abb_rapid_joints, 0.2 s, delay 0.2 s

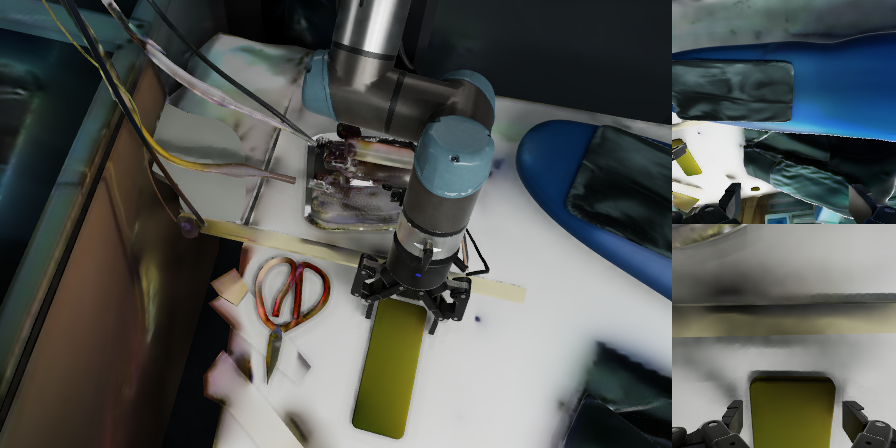R joints 101 -52 97 -153 -89 -2, 678 -31 13, 30 7 -95, -24 97 0, 82. L joints 73 -127 111 -102 -82 -15, 370 368 436, 48 0 -88, 0 100 0, 88. Camera 948 -15 862, -38 -17 -91, -47 88 3
T_ROB_R: MoveAbsJ [101.4,-51.7,96.7,-153.0,-89.2,-2.4], vmax, fine, tool0;
T_ROB_R: g_MoveTo 81.5;
T_ROB_L: MoveAbsJ [73.1,-126.5,111.3,-102.1,-82.1,-15.1], vmax, fine, tool0;
T_ROB_L: g_MoveTo 87.5;

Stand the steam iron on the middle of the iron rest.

T_ROB_R: MoveAbsJ [100.8,-58.4,96.6,-144.8,-89.0,-9.9], vmax, fine, tool0;
T_ROB_R: g_MoveTo 80.1;
T_ROB_L: g_MoveTo 87.6;
